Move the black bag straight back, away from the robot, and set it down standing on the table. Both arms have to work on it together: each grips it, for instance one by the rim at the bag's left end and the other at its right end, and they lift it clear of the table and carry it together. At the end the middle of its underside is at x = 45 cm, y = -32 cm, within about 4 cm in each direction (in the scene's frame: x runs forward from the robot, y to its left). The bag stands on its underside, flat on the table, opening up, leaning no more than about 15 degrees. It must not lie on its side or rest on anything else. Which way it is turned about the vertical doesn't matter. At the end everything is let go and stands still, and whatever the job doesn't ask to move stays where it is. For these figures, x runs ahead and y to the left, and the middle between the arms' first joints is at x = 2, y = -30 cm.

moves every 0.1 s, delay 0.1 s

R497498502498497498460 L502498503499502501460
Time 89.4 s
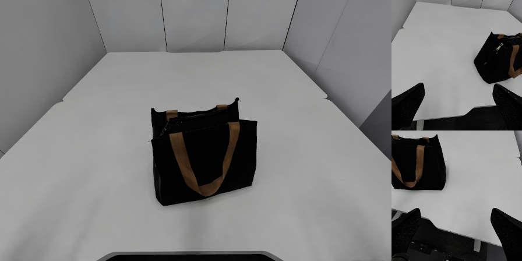C542 R566552269479556580597499526100 L430548272517551585599488488100

R493495503497494497460 L505496506499505501460
R484488510493486493470 L512492515497511503467
R476482516491480490489 L519487523496516504486
R470479526490474489500 L526484530496520505500
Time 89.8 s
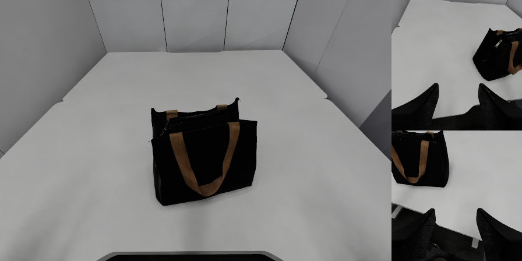C542 R563550270476563574594496534057 L432548274520555581598490482055

R468478533491471490500 L531483534497521504500
R467481544492469493500 L537487538497523504500
R466484551493468495500 L542490540497523504500
R466491561495468498500 L547497541497524505500
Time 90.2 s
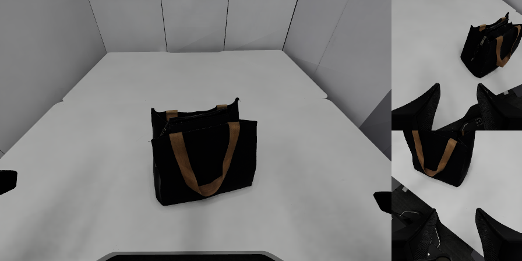C542 R553545281462575555577493563055 L442546284535562570591494460053

R467497565496468500500 L551501540497523505500
R471507569498471503500 L553508537498522505500
R474514570500473505500 L555513535498521505500
R480519565501478506500 L551516529498519504500
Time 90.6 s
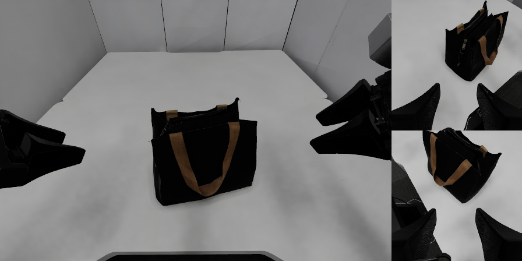C542 R542546302447579532550499587055 L457549296546570555578497437053

R484522559502482507500 L546517524499516503500
R490516542503488506500 L535512517500511502500
R494512529503493504500 L526507512500507501500
R497504516502497503500 L515500508501504499500
